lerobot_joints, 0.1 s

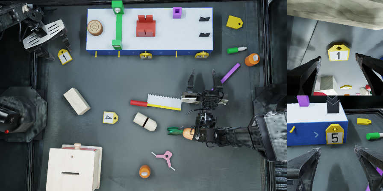R joints 14 29 42 109 -86 -17, 141 -195 51, 98 -4 -18, -4 -100 -1, 60. L joints 70 9 34 -18 61 -39, 227 322 25, -30 -16 -94, 49 -87 -1, 61. Camera -5 -37 868, 8 6 -99, 0 -100 -6
{"right_j1.pos": 13.8, "right_j2.pos": 29.4, "right_j3.pos": 41.9, "right_j4.pos": 109.3, "right_j5.pos": -86.0, "right_j6.pos": -17.0, "right_grip.pos": 98, "left_j1.pos": 70.1, "left_j2.pos": 8.5, "left_j3.pos": 34.1, "left_j4.pos": -17.6, "left_j5.pos": 60.9, "left_j6.pos": -39.1, "left_grip.pos": 99}

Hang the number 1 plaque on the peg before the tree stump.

{"right_j1.pos": 13.8, "right_j2.pos": 29.4, "right_j3.pos": 41.9, "right_j4.pos": 109.3, "right_j5.pos": -86.0, "right_j6.pos": -17.0, "right_grip.pos": 100, "left_j1.pos": 69.0, "left_j2.pos": 9.7, "left_j3.pos": 36.4, "left_j4.pos": -18.2, "left_j5.pos": 58.4, "left_j6.pos": -38.8, "left_grip.pos": 100}
